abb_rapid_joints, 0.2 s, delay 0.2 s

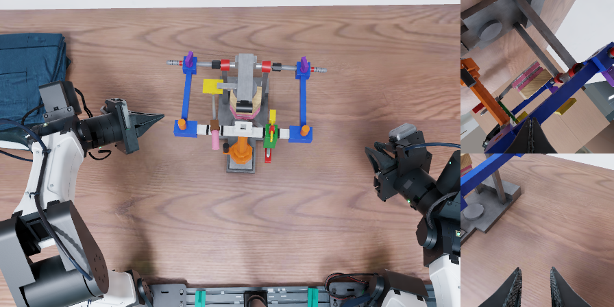R joints -15 46 31 -21 -35 -23, 275 -223 190, 79 39 -48, 44 -90 0, 20. L joints 16 94 59 -33 67 -71, 358 200 174, 42 -83 -37, 77 11 63, 0. Camera 22 55 891, 33 0 -94, -1 -100 0
T_ROB_R: MoveAbsJ [-14.8,45.7,30.5,-20.7,-35.4,-22.8], vmax, fine, tool0;
T_ROB_R: g_MoveTo 19.7;
T_ROB_L: MoveAbsJ [16.0,94.3,59.3,-33.1,67.0,-71.1], vmax, fine, tool0;
T_ROB_L: g_MoveTo 0.0;

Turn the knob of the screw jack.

T_ROB_L: MoveAbsJ [16.2,87.4,36.3,-1.2,66.3,-74.0], vmax, fine, tool0;
